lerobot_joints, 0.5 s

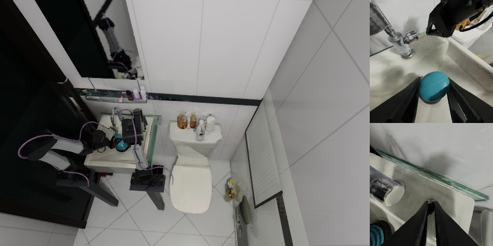R joints 15 108 45 19 -9 -9, 421 -90 159, 65 34 -68, 46 -89 1, 11. L joints -43 84 17 32 -6 -4, 262 12 182, 67 -47 -57, -58 -82 -1, 46. Camera -338 -482 1302, 56 4 -83, 7 -100 0
{"right_j1.pos": 14.8, "right_j2.pos": 108.0, "right_j3.pos": 45.5, "right_j4.pos": 19.5, "right_j5.pos": -9.1, "right_j6.pos": -9.1, "right_grip.pos": 13, "left_j1.pos": -43.0, "left_j2.pos": 84.2, "left_j3.pos": 16.8, "left_j4.pos": 32.1, "left_j5.pos": -6.1, "left_j6.pos": -4.1, "left_grip.pos": 51}

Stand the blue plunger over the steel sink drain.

{"right_j1.pos": 14.8, "right_j2.pos": 108.0, "right_j3.pos": 45.5, "right_j4.pos": 19.5, "right_j5.pos": -9.1, "right_j6.pos": -9.1, "right_grip.pos": 9, "left_j1.pos": -43.3, "left_j2.pos": 87.1, "left_j3.pos": 15.0, "left_j4.pos": 36.4, "left_j5.pos": -6.6, "left_j6.pos": -4.9, "left_grip.pos": 0}
